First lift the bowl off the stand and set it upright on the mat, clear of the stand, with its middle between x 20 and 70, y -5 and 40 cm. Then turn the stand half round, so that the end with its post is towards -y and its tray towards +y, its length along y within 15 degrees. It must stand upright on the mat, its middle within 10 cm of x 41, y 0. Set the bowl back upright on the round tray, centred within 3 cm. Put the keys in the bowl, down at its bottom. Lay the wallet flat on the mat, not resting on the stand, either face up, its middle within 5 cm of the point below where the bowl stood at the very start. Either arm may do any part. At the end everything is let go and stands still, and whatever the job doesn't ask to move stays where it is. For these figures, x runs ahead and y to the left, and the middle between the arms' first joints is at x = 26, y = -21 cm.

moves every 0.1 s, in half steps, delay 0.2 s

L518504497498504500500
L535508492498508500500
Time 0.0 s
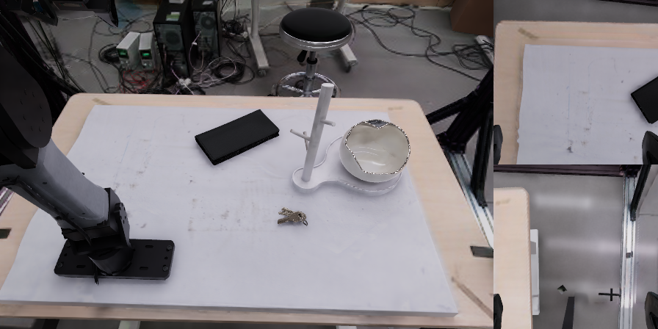C551 R654560371504588548600498495098 L430562381501588547600500497098

L577512490496516503460
L605512488494520503460
L630504488497522505465
L634502489497520505486
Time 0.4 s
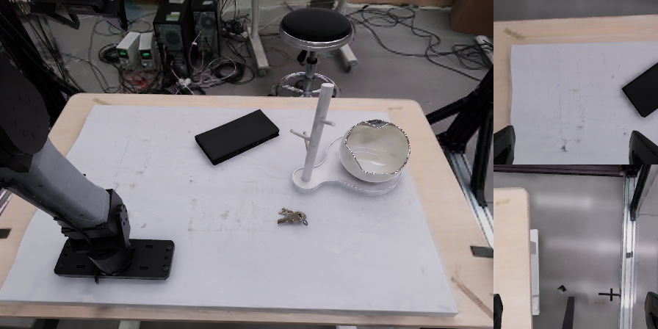C551 R654560371504588548600498495098 L439564380505589545599500488069

L635504493495520505492
L635502499495518505500
L636500501495520507500
L637500495497522507500
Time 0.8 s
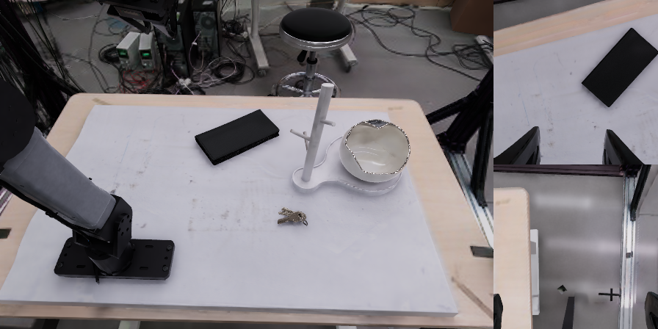C551 R654560371504588548600498495098 L465565378513590541594501467045

L636502491497526509500
L638506489497528509500
L638510487498532510500
L637514483500534510500
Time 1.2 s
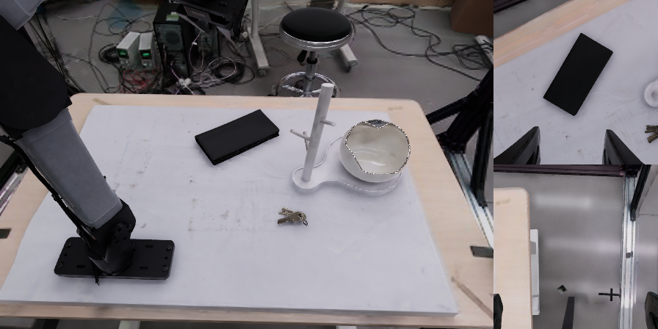C551 R654560371504588548600498495098 L491566377519591536586502449045

L632522475500538512500
L631526471500544512500
L626534466502550512500
L624542462502554514500
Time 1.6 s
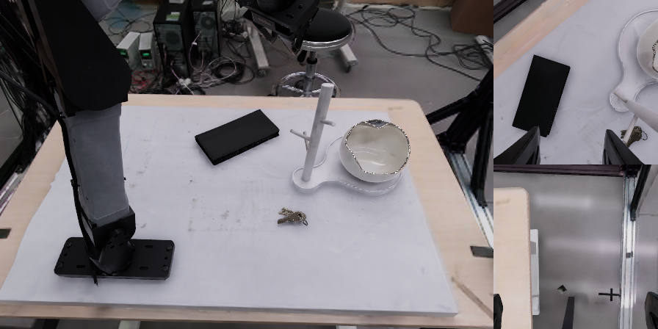C551 R654560371504588548600498495098 L517569374524592531573504432045

L616554452502560514500
L615560446502564512500
L602570438502566514500
L602572438504568512500
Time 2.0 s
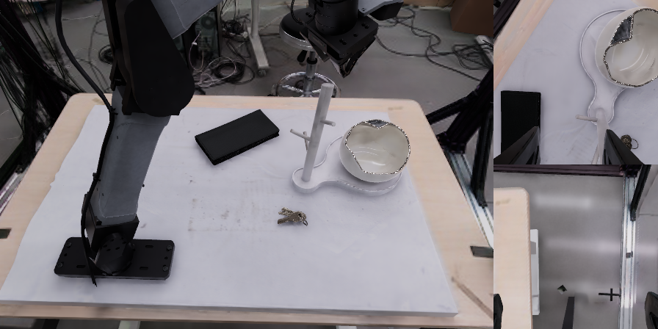C551 R654560371504588548600498495098 L539576367526593525550509414045

L593580433506570511500
L587586432506570511500
L570590432506566511500
L558600432506560513500
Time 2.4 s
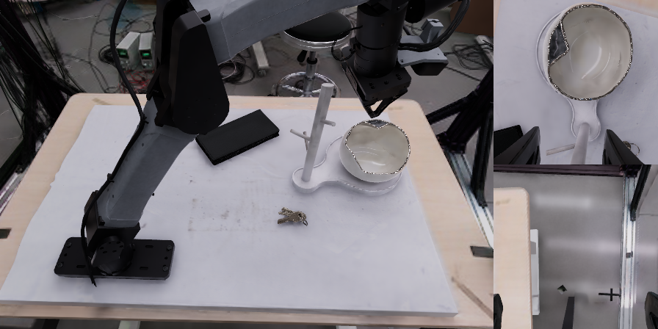C551 R654560371504588548600498495098 L554589356526595518518514403045

L534592444502546514500
L521578456500534512500
L512548476499520506500
L508528489499510504500
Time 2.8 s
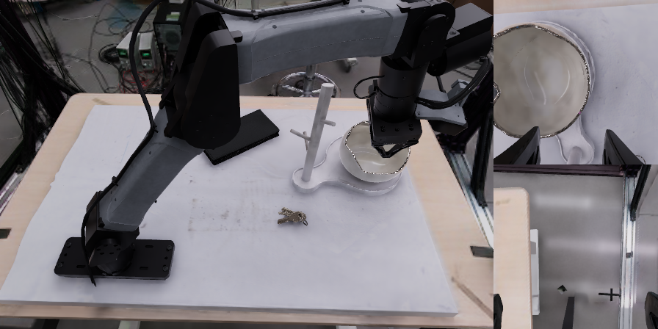C551 R654560371504588548600498495098 L561602345524596513488516402045

L503518495
L501516496
L499516496
L499516496
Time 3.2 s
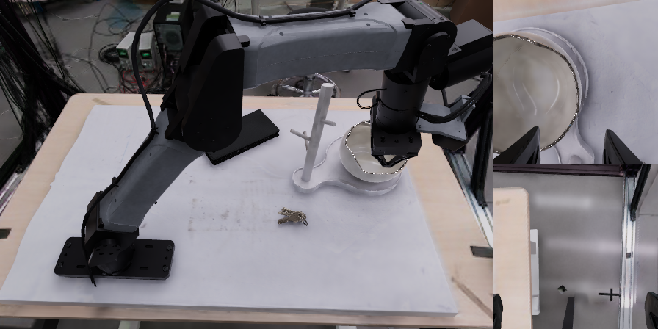C551 R654560371504588548600498495098 L562604344524596513483517403045

L499514496
L499510496
hold
L498496498
L498494498
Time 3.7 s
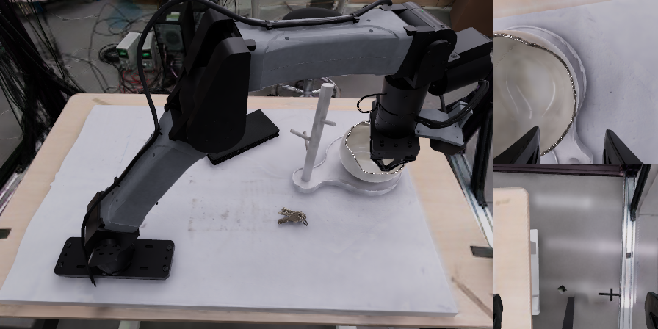C551 R654560371504588548600498495098 L562607343523597512482516403045

L498494498
L500496500
L500494500
L500496500
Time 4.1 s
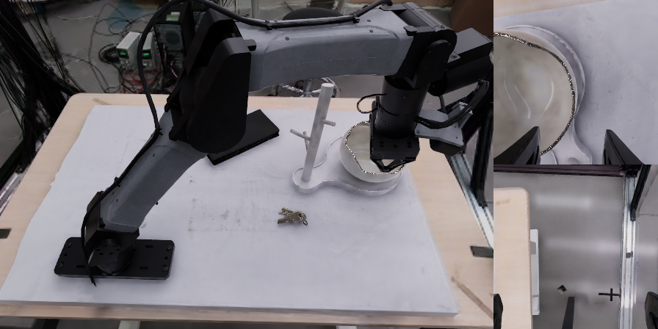C551 R654560371504588548600498495098 L562607343522597511482515403045

hold
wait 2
L503514508501502496500
L508530513501504494500
L507554517501504494500
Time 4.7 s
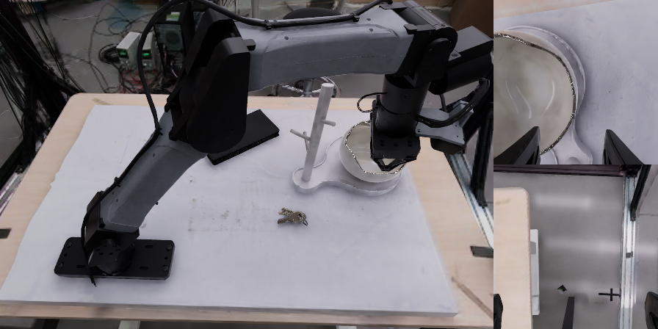C551 R654560371504588548600498495098 L562607343523597511482515403045

L509550517503504491500
L511532519504502489500
L517516520504502487500
L519508519504500487500
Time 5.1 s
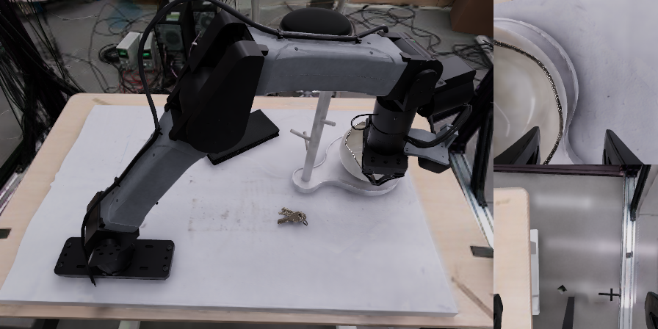C551 R654560371504588548600498495098 L561618343519598509479513403045

L517512516502500490500
L510518515501498494500
L506522513
L502524512
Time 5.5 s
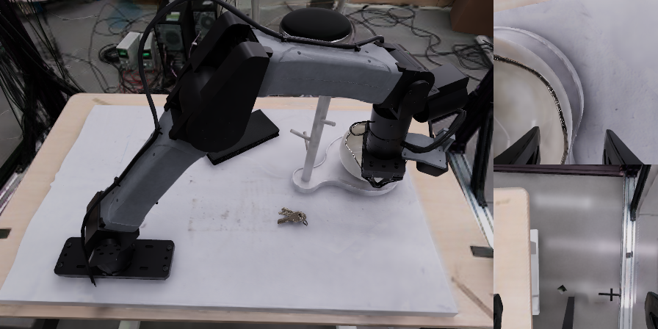C551 R654560371504588548600498495098 L564621344523597510478516404045

L498530510
L497532509498498502500
L498530510
L500528510
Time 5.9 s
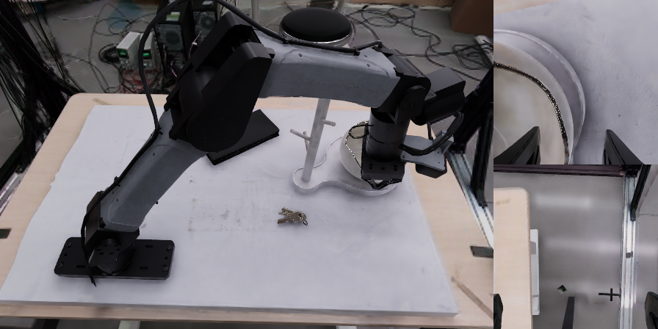C551 R654560371504588548600498495098 L564623344524596511479516404045

L498526510
L495524509
L495522507
L493522507
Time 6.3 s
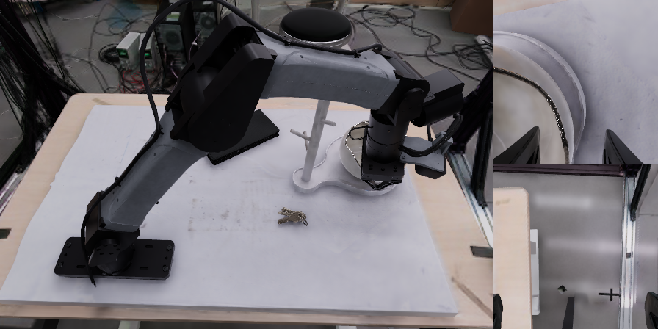C551 R654560371504588548600498495098 L565623345525596511479516404045

L493522507
L495520507
L499512504
L500504502
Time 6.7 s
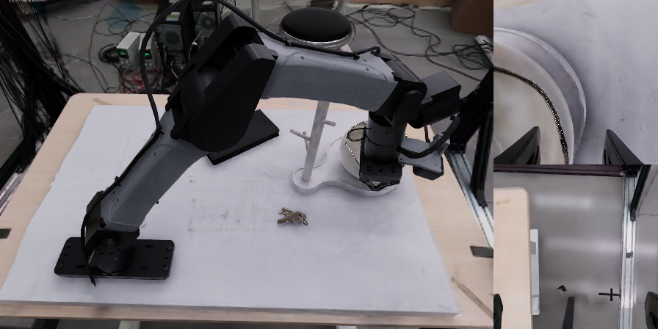C551 R654560371504588548600498495098 L564625345524596510479516403045

hold
hold
hold
L500498500500500500460
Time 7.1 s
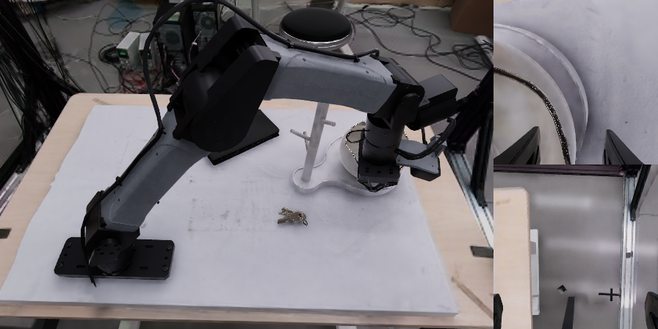C551 R654560371504588548600498495098 L564627346524597510479515403045

L500498500500500500460
L500498500500500500476
L500498498500500500492
L500498498500500500493
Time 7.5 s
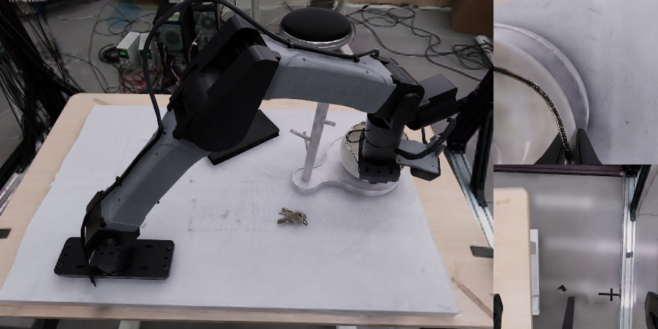C551 R654560371504588548600498495098 L564627346524597510480516403008

L500498498500500500493
L505466503504500497493
L509434509507500493493
L507418491507498491493
L508406476508498487493
L496402446511496482493
L482392414511496478493
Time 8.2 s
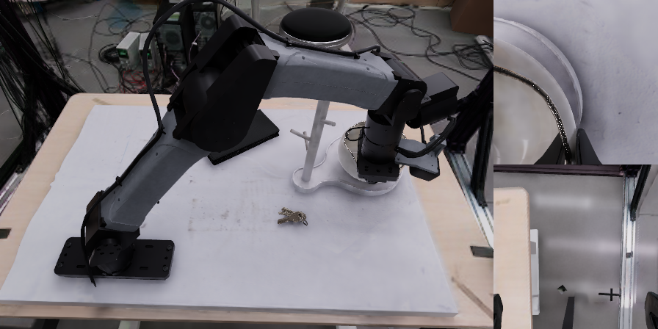C551 R654560371504588548600498495098 L562626345521598508479513403008

L464390384511496478493
L463390378512494474493
L451408396514492474493
L440428414514490474493
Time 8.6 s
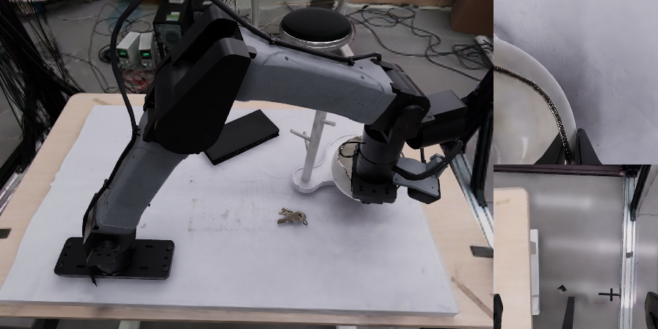C551 R654560371504588548600498495098 L554621328518598506476510403008

L420448440512488476493
L410460453512486476493
L401466465512484476493
L400470467512484476493
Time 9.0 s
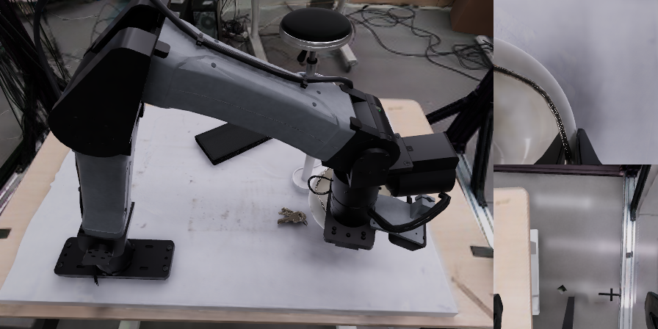C551 R654560371504588548600498495098 L538618309519598505474510404008

L399476463512486476493
L397484461511486478493
L398492459509486478493
L402496459509486480493
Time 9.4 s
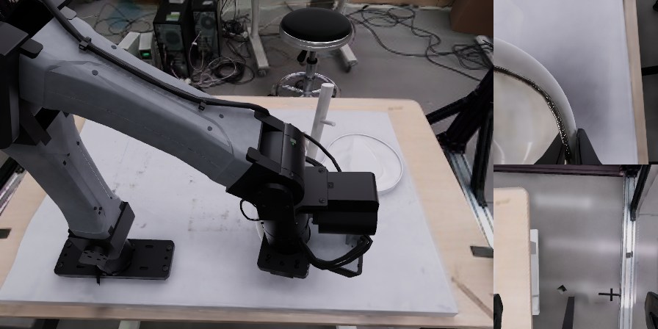C551 R654560371504588548600498495098 L515620300519598506476511403008

L426500465509488480493
L447504472509488480493
L483510493509488480493
L507512507509490480493
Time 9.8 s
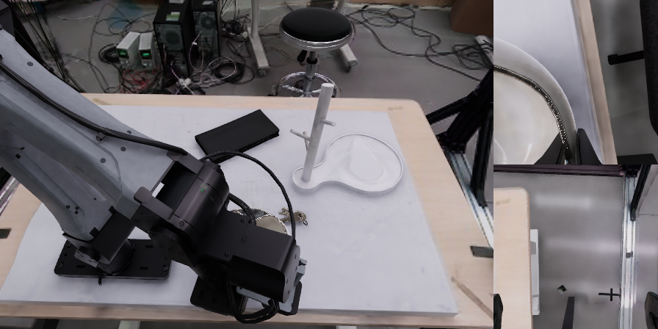C551 R654560371504588548600498495098 L495624290520598505475510404008

L523508515509490480493
L527502516509492480493
L523498515510494484493
L514498514509496491493
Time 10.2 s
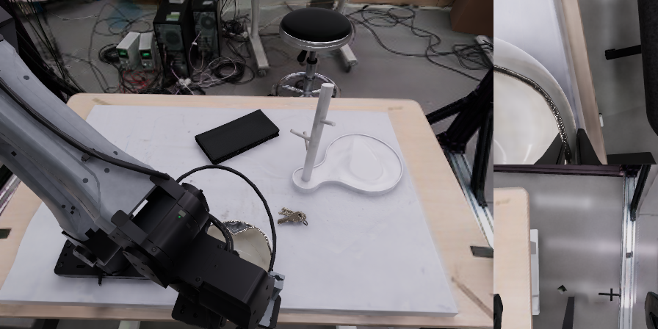C551 R654560371504588548600498495098 L491629288520598506476511404008

L508498511507496493493
L505500509505496495493
L505500509505496495493
L506500511505496495493
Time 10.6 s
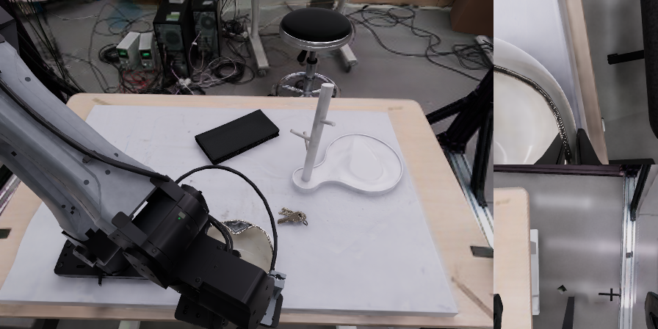C551 R654560371504588548600498495098 L491629288522597507477512404008

L505500509505496495493
L505500509505496495493
L504500510505496495493
L501500508506498497493
L501498508
L501498506
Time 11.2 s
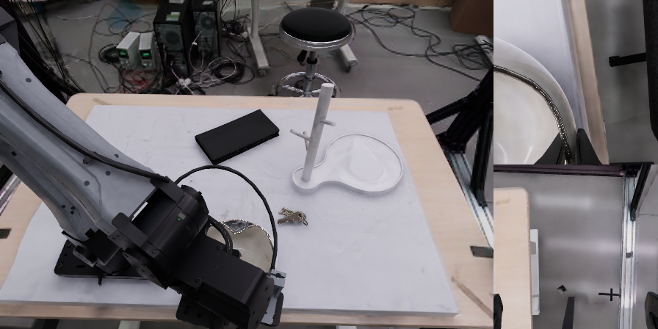C551 R654560371504588548600498495098 L492629289523597508478513403008

L501498506
L501496504
L501496504
L502496502
L502496502
L502496502
L504496501
L504496501
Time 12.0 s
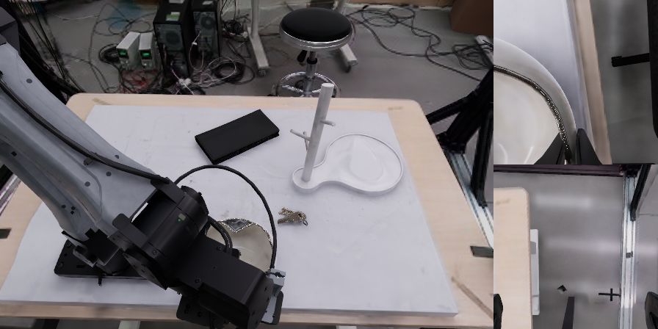C551 R654560371504588548600498495098 L492630289523597509479514403008

L506496499
L504496499
L500496500500500500530
L496494501500500500530
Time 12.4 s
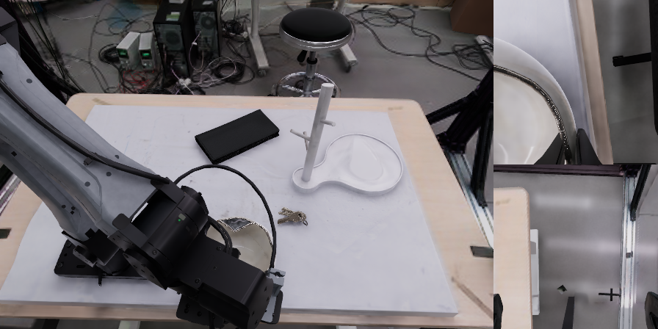C551 R654560371504588548600498495098 L492630290523597510479515403008

L488478498499502504522
L478464491497502507500
L483440493492510503500
L485426494488518500500
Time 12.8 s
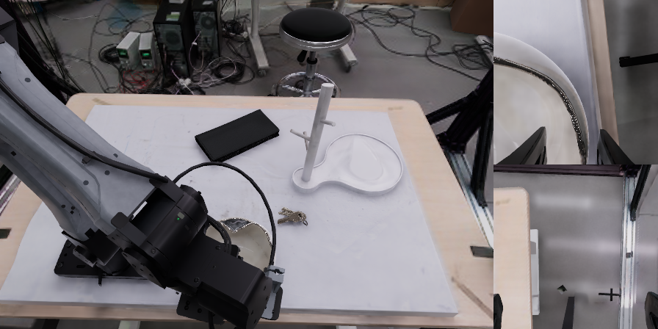C551 R654560371504588548600498495098 L492628291524596514479519404037

L499416520486528498528
L512412539481536497528
L525414557479540495515
L531416558476546492500
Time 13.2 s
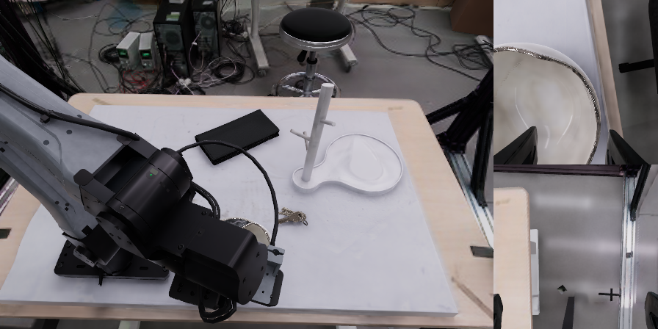C551 R654560371504588548600498495098 L493615294531595510476518405057

L538422559474548488500
L545424558471550482500
L550432563468552477500
L555438566465554471500
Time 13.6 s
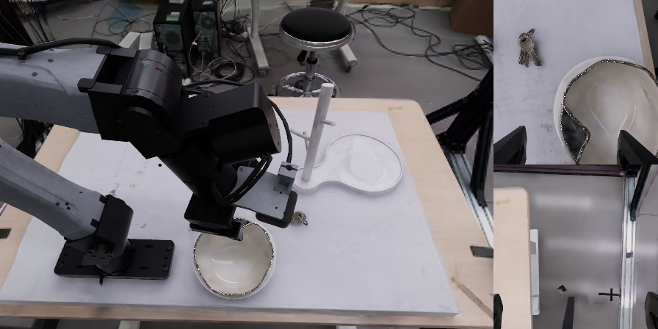C551 R654560371504588548600498495098 L499601313536593505472516405064

L556448572463554467500
L556450574462556461500
L558454576461556459500
L557456578459556460500
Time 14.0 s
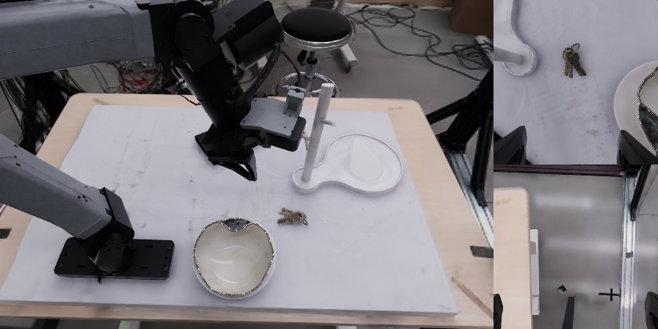C551 R654560371504588548600498495098 L506594333542590491463508407064

L558456574462550461500
L555456568464544465500
L547460543469532468500
L541462526473522472500
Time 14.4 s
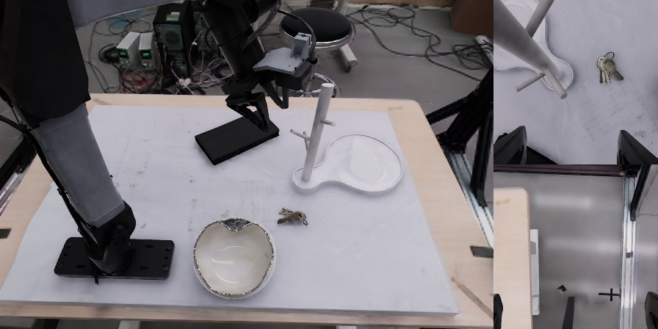C551 R654560371504588548600498495098 L513591355547584473447502415064

L525470494476514477500
L519474479477508481500
L515478469477504483500
L516480473477502483500
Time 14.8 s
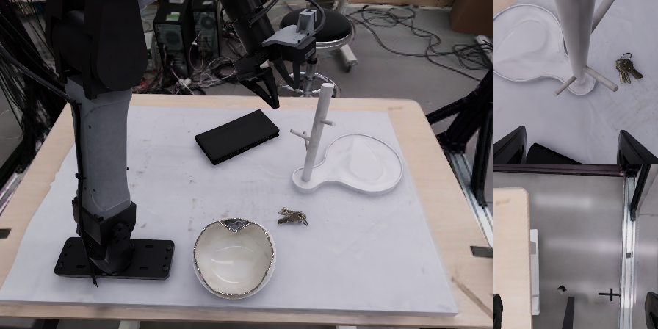C551 R654560371504588548600498495098 L517588364548581466439503421064

L519480477479502483500
L519480479479502483500
L519482481481500485500
L516484485484500486500
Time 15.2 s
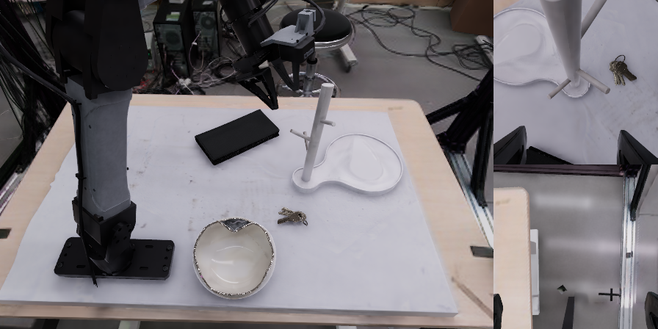C551 R654560371504588548600498495098 L517588362548580463438501422064

L515486490488500488500
L511490492492500489500
L508492497495500493500
L504496497
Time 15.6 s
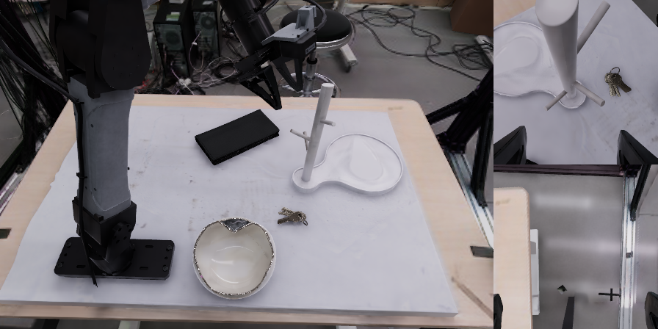C551 R654560371504588548600498495098 L518586360551575458438499422064

L502498500
hold
hold
hold
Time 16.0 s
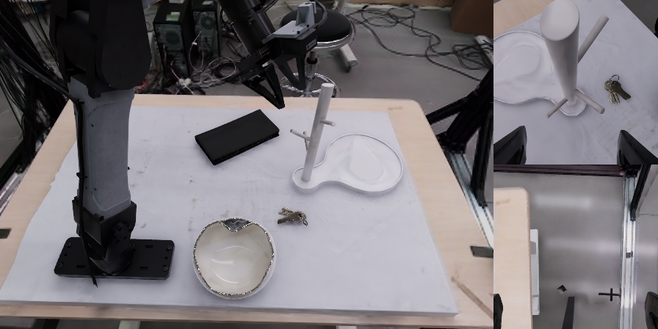C551 R654560371504588548600498495098 L519585360553573457438499422064

L518502487502508502500
L534504474500514502500
L531504477500514502500
L534504468501516504500
L528502471501514504500
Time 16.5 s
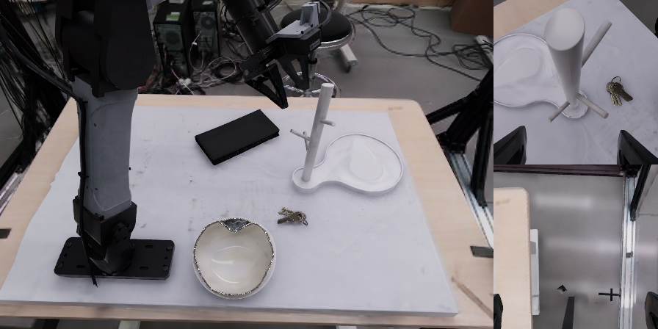C551 R654560371504588548600498495098 L522585359552573456436500424064

L528502473500514502500
L526504474500514502500
L521504479501512504500
L514502486500508502500
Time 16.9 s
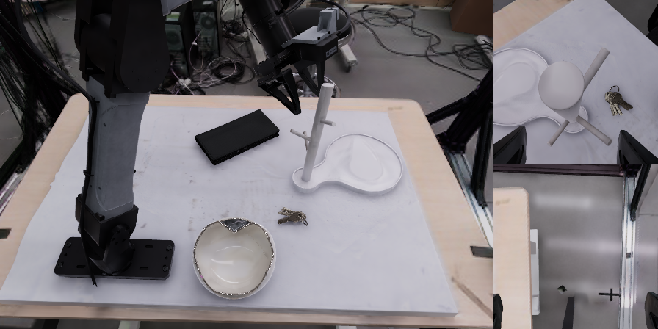C551 R654560371504588548600498495098 L527586355549573452430500428064

L510502486502506502500
L510502484500506502500
L514502484502508502500
L518502483502508502500
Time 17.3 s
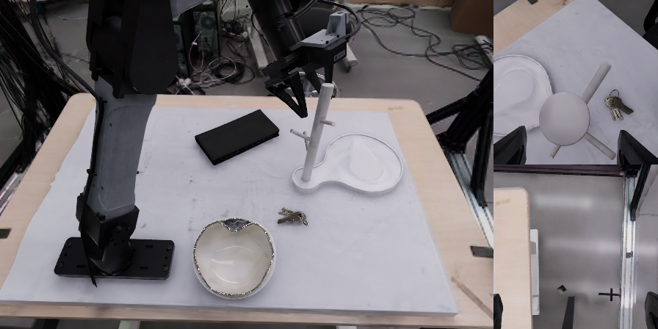C551 R654560371504588548600498495098 L529586354547573450428499431064

L514504486502508502500
L508504489
L503504491
L501502494
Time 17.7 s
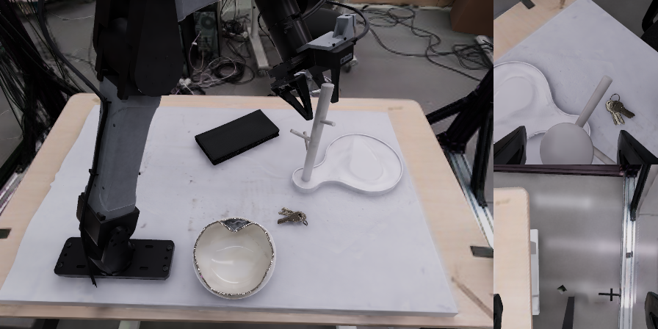C551 R654560371504588548600498495098 L531586352546573449426500433064

L501502494
L501502494
L501504496
L500504498
hold
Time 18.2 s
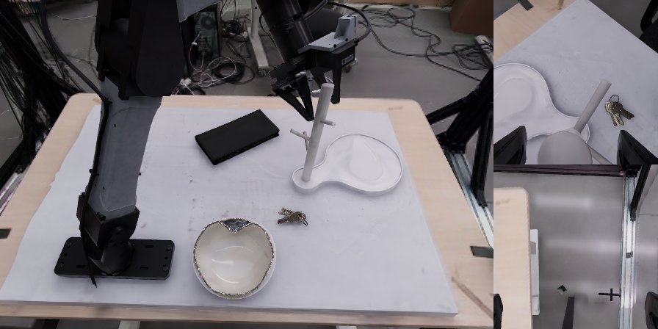C551 R654560371504588548600498495098 L532586351545573449425500434064

L498504502
hold
hold
hold
hold
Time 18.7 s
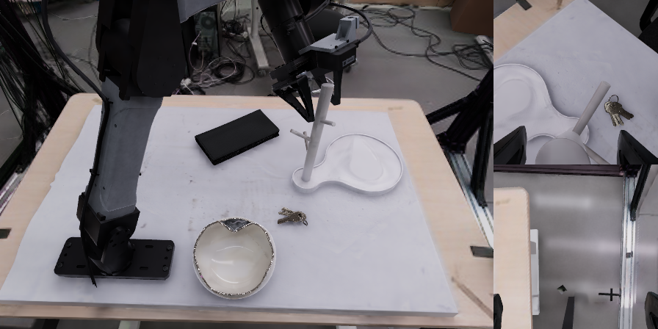C551 R654560371504588548600498495098 L532586351545573449425500434064

hold
hold
L500500500500500500460
L500500500500500500460
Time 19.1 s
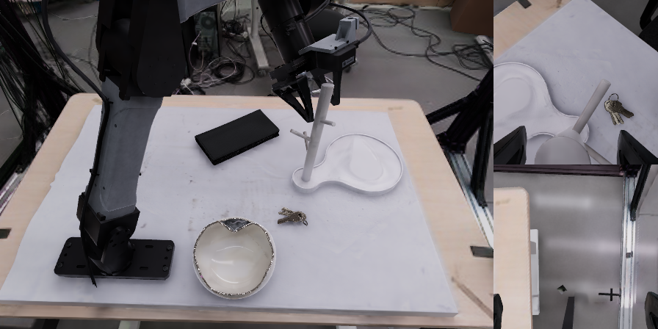C551 R654560371504588548600498495098 L532586351544574449425500434064

L500500500500500500460
L500500500500500500475
L500500498498500500481
L500500498498500500481
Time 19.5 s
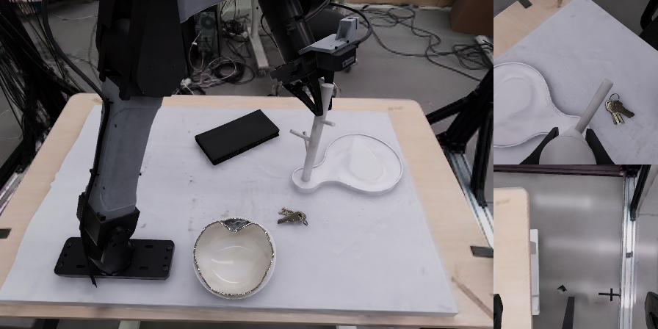C551 R654560371504588548600498495098 L532586351545574449425500434019

L500500498498500500481
L508474497500500490490
L517450493501502478490
L515428496502496475490
L514408498502490471490
L510394502505480469490
L505384505509472466490
